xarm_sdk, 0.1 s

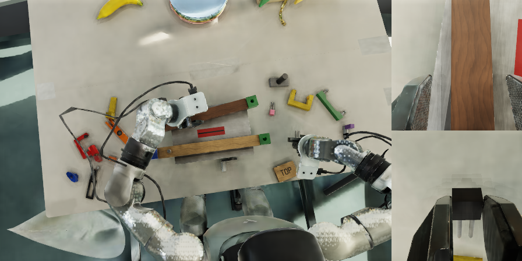R 232 -216 38, 18 -5 -98, 20 98 -2, 17. L 335 76 113, 10 -63 -77, -99 -16 0, 45. Camera 176 101 833, 16 -2 -99, -10 -99 0
right.set_servo_cartesian([232.4, -216.1, 37.7, -179.0, 11.0, 168.9])
right.set_gripper_position(177)
left.set_servo_cartesian([335.5, 75.8, 112.6, 179.9, -39.7, -80.6])
left.set_gripper_position(469)

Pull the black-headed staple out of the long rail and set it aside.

right.set_servo_cartesian([241.4, -217.7, 34.2, -178.9, 11.0, 167.9])
right.set_gripper_position(0)
left.set_servo_cartesian([336.0, 75.5, 113.4, 179.9, -39.7, -80.6])
left.set_gripper_position(484)
